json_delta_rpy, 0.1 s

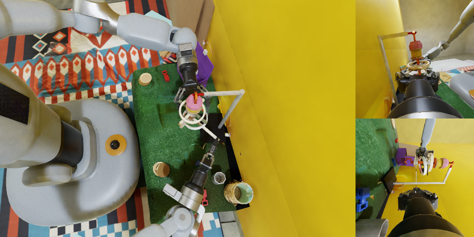R 592 -102 152, 62 78 2, -1 -2 100, 1. L 530 -13 187, -8 -99 -13, -99 10 -12, 89. Camera 422 -247 848, 7 34 -94, 98 -19 0

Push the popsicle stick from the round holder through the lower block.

{"right": {"position": {"x": -0.3, "y": 0.4, "z": 0.5}, "grip": 0.00}, "left": {"grip": 0.77}}
